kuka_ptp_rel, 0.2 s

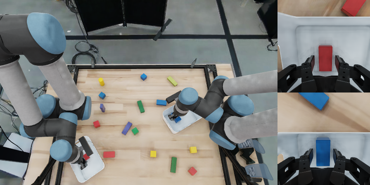R joints -213 -102 159 -147 -90 27, 14 -199 39, 0 0 -100, 49 -87 0, 44. L joints -269 -101 161 -151 -90 -122, -207 318 33, 0 0 -100, -83 -56 0, 44. Camera -309 15 1029, 43 0 -90, -1 -100 -1

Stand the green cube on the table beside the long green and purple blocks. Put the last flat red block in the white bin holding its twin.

R: PTP_REL {A1 0.14, A2 -2.28, A3 -0.72, A4 3.05, A5 0.00, A6 0.14}
R: GRIP(44.5)
L: PTP_REL {A1 0.00, A2 -2.00, A3 -0.52, A4 2.68, A5 0.01, A6 0.01}
L: GRIP(44.3)
